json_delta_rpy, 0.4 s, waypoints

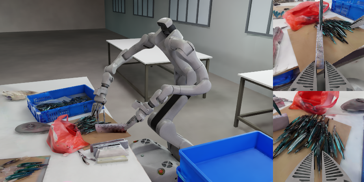R 557 -128 34, 51 40 -76, 62 -79 0, 22. L 411 173 42, 65 -29 -70, -41 -91 0, 26. Base. Camera 1011 1639 895, -40 -85 -34, -91 42 0

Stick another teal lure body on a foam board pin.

{"right": {"position": {"x": 0.0, "y": -0.1, "z": -0.3}, "rotation": {"roll": -0.2, "pitch": -0.1, "yaw": -0.6}, "grip": 0.00}, "left": {"position": {"x": 0.4, "y": 0.7, "z": 0.4}, "rotation": {"roll": -0.1, "pitch": -0.2, "yaw": -0.3}, "grip": 0.16}, "base": {"forward": -0.4, "left": 0.5, "turn_left": 0.0}}
